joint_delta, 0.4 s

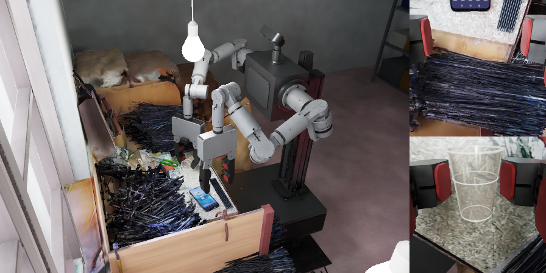R joints -7 114 154 37 104 -69 -160, 458 -47 25, 3 2 -100, 63 -77 1, 54. L joints -157 -80 139 -94 -64 126 12, 435 318 167, 0 3 -100, -99 -14 0, 106. Camera 922 1469 1288, -29 -77 -56, -94 35 0

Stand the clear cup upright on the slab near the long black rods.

R518498511503506486497499
